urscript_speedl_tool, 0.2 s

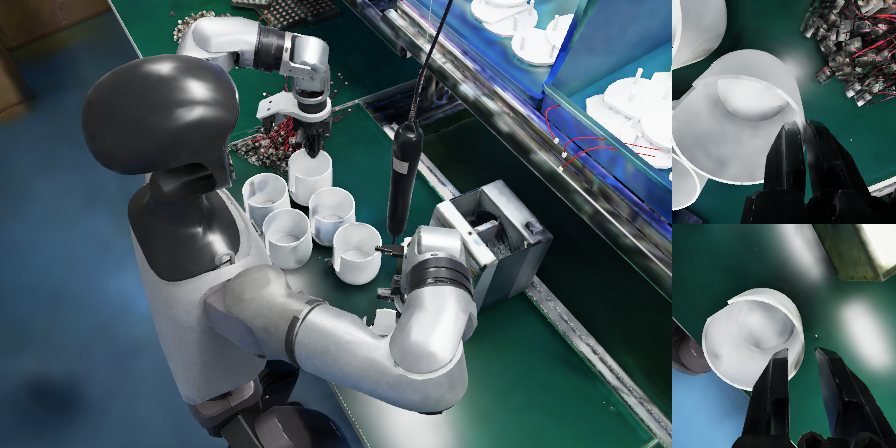R 104 718 380, 1 99 14, 99 1 -12, 17. L -42 736 737, -1 100 1, 12 -1 99, 4. Camera 815, 0 79 62, 100 0 0

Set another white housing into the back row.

speedl(in_tool([-0.010, -0.002, 0.085, 0.00, 0.00, 0.00]), a=5) # right
rq_move(200) # right
speedl(in_tool([0.002, -0.012, 0.032, 0.01, 0.00, 0.00]), a=5) # left
rq_move(255) # left
